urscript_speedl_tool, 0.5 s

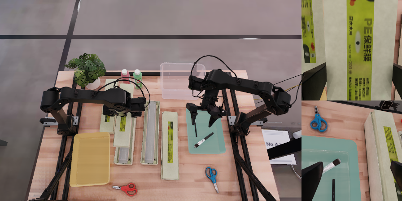R 237 844 283, -20 67 -71, -97 -24 4, 79. L -134 895 357, -4 98 21, 100 5 -3, 70. Camera 1025, 0 90 43, 100 0 0

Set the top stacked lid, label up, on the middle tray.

speedl(in_tool([0.000, 0.000, 0.000, 0.00, 0.00, 0.00]), a=5) # right
rq_move(0) # right
speedl(in_tool([-0.058, 0.219, -0.032, -0.07, 0.06, 0.02]), a=5) # left
rq_move(166) # left
